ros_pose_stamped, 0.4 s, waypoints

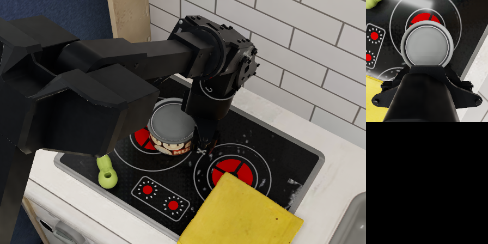R 357 -1 21, -6 13 -99, 91 41 -1, 43. Camera 30 -191 635, 44 30 -84, 56 -83 0
pose: {position: {x: 0.3569, y: -0.0013, z: 0.0214}, orientation: {x: -0.544, y: -0.836, z: -0.035, w: 0.061}}
gripper: {position: 0.0434}

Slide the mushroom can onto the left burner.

pose: {position: {x: 0.3516, y: 0.0194, z: 0.0245}, orientation: {x: -0.534, y: -0.843, z: -0.041, w: 0.051}}
gripper: {position: 0.0438}
